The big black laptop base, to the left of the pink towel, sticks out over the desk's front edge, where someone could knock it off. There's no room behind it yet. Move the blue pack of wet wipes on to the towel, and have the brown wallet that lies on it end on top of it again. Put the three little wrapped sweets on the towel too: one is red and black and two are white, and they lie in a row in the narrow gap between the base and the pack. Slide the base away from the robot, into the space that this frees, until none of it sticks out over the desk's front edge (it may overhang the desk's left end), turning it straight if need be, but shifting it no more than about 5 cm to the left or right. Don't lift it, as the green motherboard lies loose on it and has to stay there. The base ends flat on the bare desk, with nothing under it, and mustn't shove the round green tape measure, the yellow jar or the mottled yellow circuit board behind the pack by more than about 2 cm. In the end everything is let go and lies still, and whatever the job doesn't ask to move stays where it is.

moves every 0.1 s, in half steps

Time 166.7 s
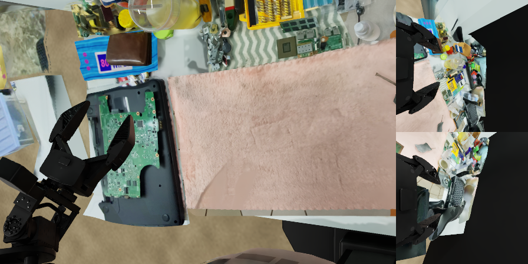C621 R563652270467557575591499540093e529647168 L365654239517558579597503478092e380616109

L483522514487522514500
L465546528475542526500
L453552541471552535500
L453554541471554535500
L456556540469556534500
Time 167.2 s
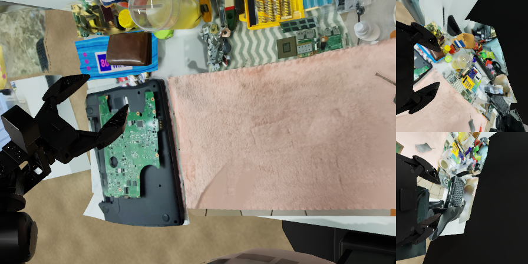C621 R563652270467557575591499540093e529647168 L356666247526579556579516440092e344606129

L455560537467556536500
L453562536467554536500
L451562535467554536500
L450562533467554536500
L450562533468554536500
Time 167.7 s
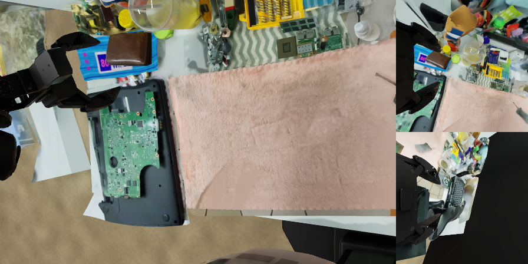C621 R563652270467557575591499540093e529647168 L345680257517597519534513407092e323586165

L449560532468554536500
L448556529467552536500
L465534515481528522500
L486514502494508508500
L494506493
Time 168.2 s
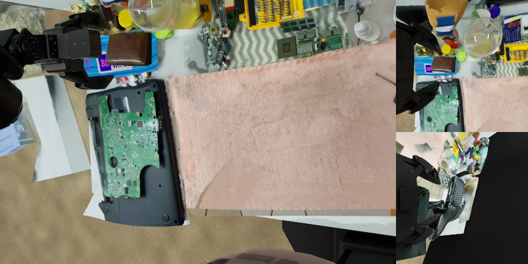C621 R563652270467557575591499540093e529647168 L338689261501600500506500400092e325573192

hold
hold
hold
L518526504505500509500
L535552509511498514500
L552568501511502514500
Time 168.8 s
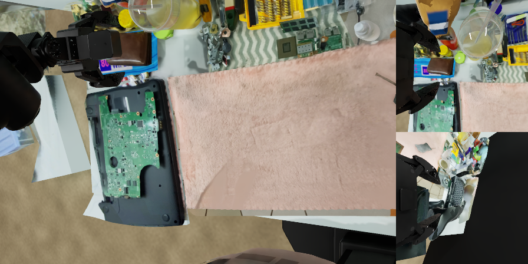C621 R563652270467557575591499540093e529647168 L340694263495600505507506400092e327573197

L543572502511502514500
L529568498508502508500
L512564497505502502500
L498538499
L501514498
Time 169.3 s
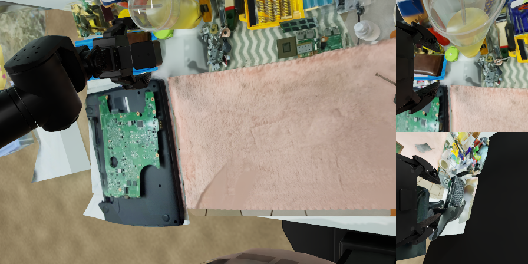C621 R563652270467557575591499540093e529647168 L345709263489599513506513401092e332579207

L503500503
hold
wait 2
L502504501
L500508500
L497510501
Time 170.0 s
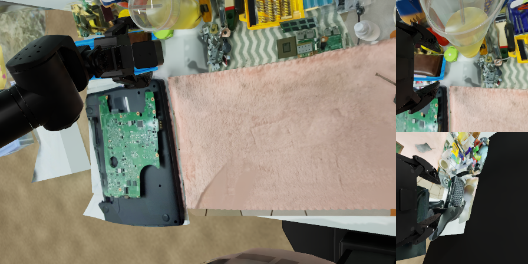C621 R563652270467557575591499540093e529647168 L346710264489599513506514401092e332580207

L497510501
L499510502
L500510500
L500510500
L500510500
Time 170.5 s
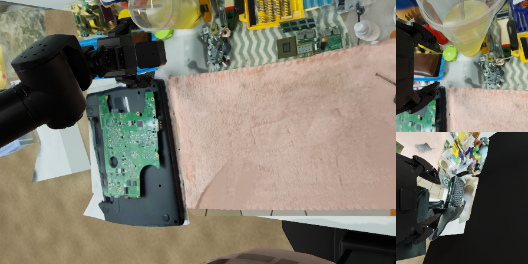C621 R563652270467557575591499540093e529647168 L346712264489599513506514401092e333581208

L499510502
L499508502
L497504503
L493502506
L492502508
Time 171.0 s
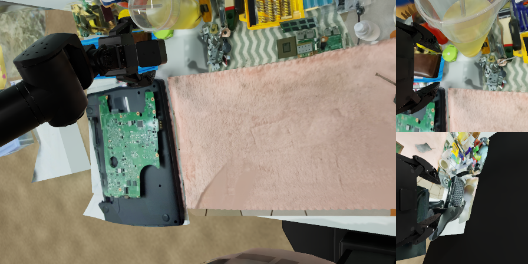C621 R563652270467557575591499540093e529647168 L345714265489599513506514401092e334582209

L494502504496500498500
L496502500494502499500
L495504502491500500500
L498506499487500501500
L498504499489500500500
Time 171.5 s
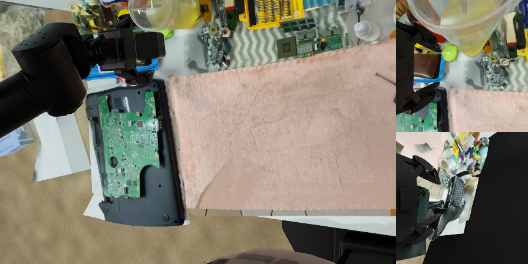C621 R563652270467557575591499540093e529647168 L344715264490599506506507400092e335582212

L498502499492500499500
L497502497496500500460
L500500496499500502460
L500500496500500500460
L498504495500500500460
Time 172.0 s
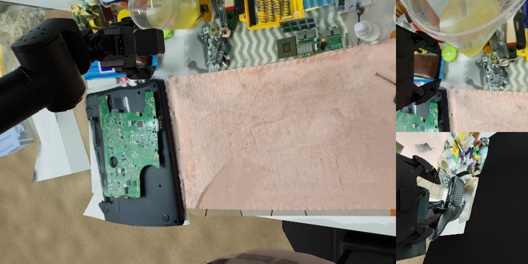C621 R563652270467557575591499540093e529647168 L344715264490599503506504400077e336582213

L498502495500500500460
L500502496500500500460
L500502496
L500502496
L500502496
L498502495
L500500496502502501516
L501496498506502501516
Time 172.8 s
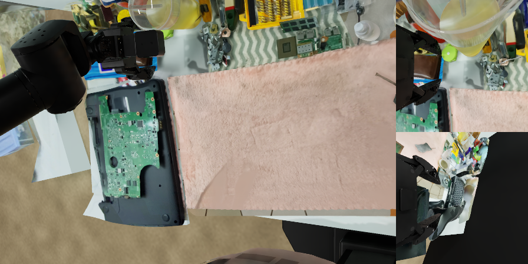C621 R563652270467557575591499540093e529647168 L344715264490599505505506400081e335582212

L502494496513502501514
L503492497517500501507
L505496494509500500500
L502498495
hold
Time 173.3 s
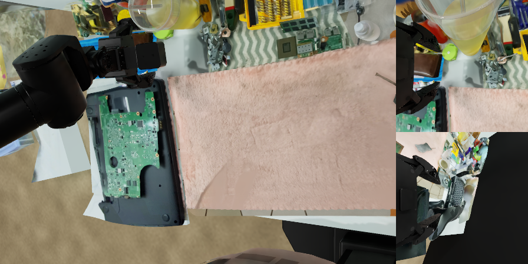C621 R563652270467557575591499540093e529647168 L345714264490599513505513401092e333582208

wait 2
L499502502
L500508500
L498510499
L501508498
L497506503
L494506504
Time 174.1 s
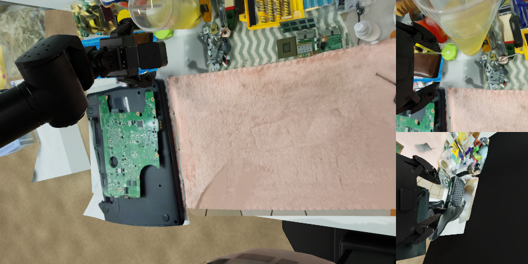C621 R563652270467557575591499540093e529647168 L344715264490599513504514401092e333582209

L491504505
L495504502496500500500
L496504498491500500500
L498506499489500500500
L499506502489500500500
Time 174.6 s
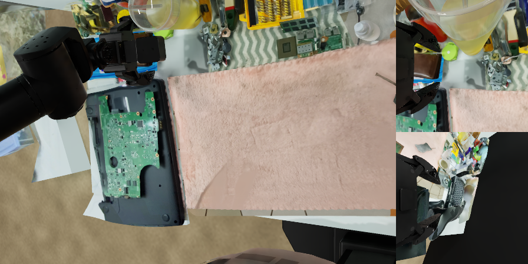C621 R563652270467557575591499540093e529647168 L343716264490599507505508400092e335583211

L498504499491500500500
L499504497494500499500
L500504496496500500460
L500502496497500501460
L502502496500500500460
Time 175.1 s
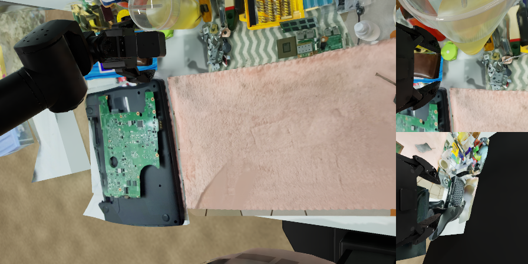C621 R563652270467557575591499540093e529647168 L343717264490599503504504400087e336583213

L499502497500500500460
L501502498498500499460
L501502498498500499460
hold
hold
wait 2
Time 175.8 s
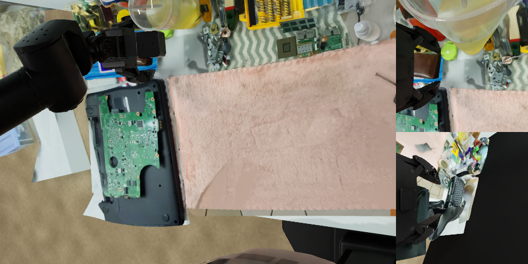C621 R563652270467557575591499540093e529647168 L343717264490599503504503400087e336582212

L502480495498502490490
L507456490494502480490
L513452471491512481490
L524460451489524484490
L540470435487530485490
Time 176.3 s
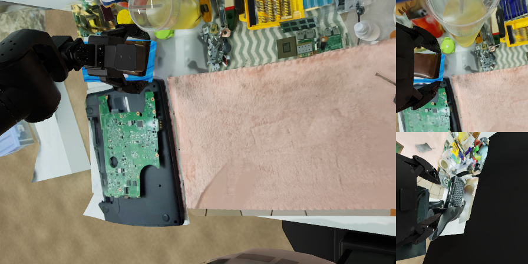C621 R563652270467557575591499540093e529647168 L348708255504600495491495401087e331578205

L546472431487532485490
L565478442484530491490
L579482454481528498490
L595484472480528500490
L600488483481524503490
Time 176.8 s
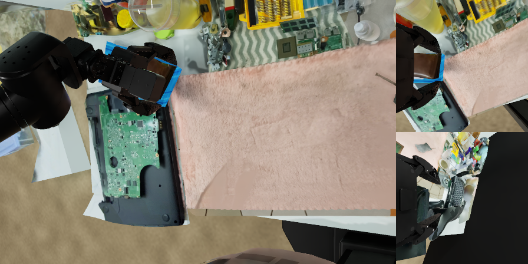C621 R563652270467557575591499540093e529647168 L366703243504597477467480408086e332576208

L603494491488514503490
L606496493493504501490
L605496494496498500490
L605498494496498500490
L605500490498498499490
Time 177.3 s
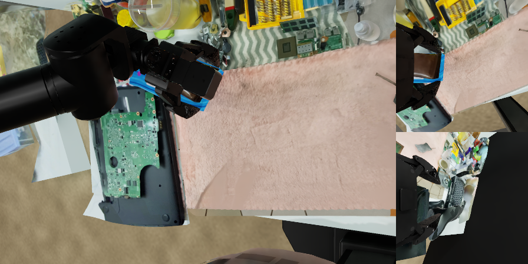C621 R563652270467557575591499540093e529647168 L388703242502596472467474409086e343577222

L605500485500498500490
L603504471511492496490
L601508460521486492490
L597510449523484493490
L599512450522484495490
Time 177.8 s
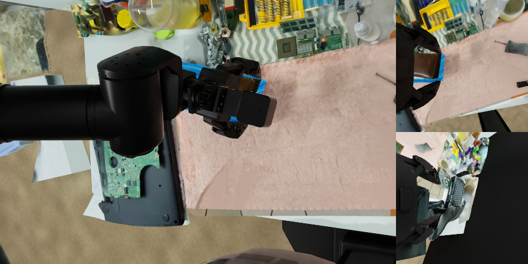C621 R563652270467557575591499540093e529647168 L414705235507599489479490403086e352588228

L600518463518484499490
L599526474513482501490
L578530487510486502490
L552530490505492504490
L528530495504494506490e552528512
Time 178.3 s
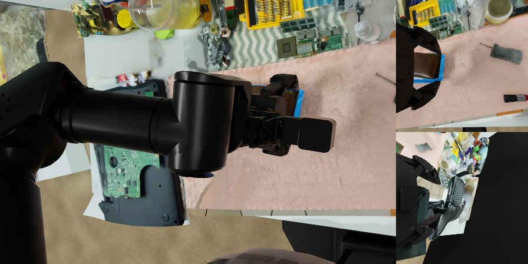C621 R563652270467557575591499540093e529647168 L431712231503600501491501400086e366608229

L521532496503496508490e549512518
L507520503502500505514
L503506503500500500507
L500500500500500500506
Le506490507
